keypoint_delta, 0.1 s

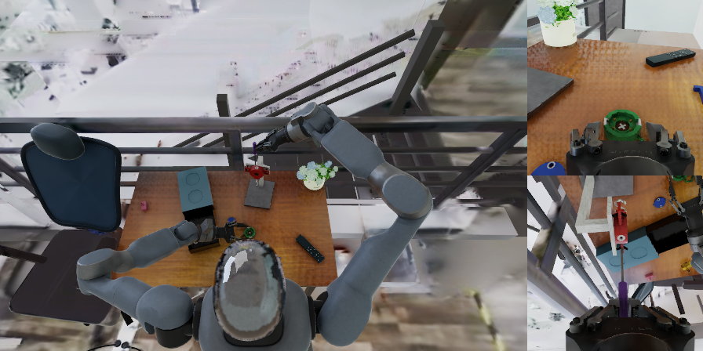R -40 851 685, -71 68 18, -26 -2 -96, 13. L -87 1252 502, 85 50 20, 23 0 -97, 65. Camera 1268, -1 84 55, 100 1 0

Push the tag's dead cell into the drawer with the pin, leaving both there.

R500500500497500488503500512 L503503501500501496497502505
